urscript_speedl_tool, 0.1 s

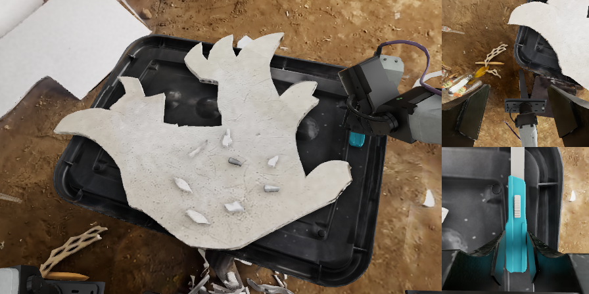R 264 672 383, 22 76 61, 95 -3 -30, 30. L -438 407 292, 2 88 47, 100 -1 -3, 87. Camera 709, -7 90 44, 100 8 0

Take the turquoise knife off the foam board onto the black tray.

speedl(in_tool([0.004, -0.002, 0.009, -0.01, 0.03, 0.01]), a=5) # right
rq_move(255) # right
speedl(in_tool([0.000, 0.000, 0.000, 0.00, 0.00, 0.00]), a=5) # left
rq_move(0) # left
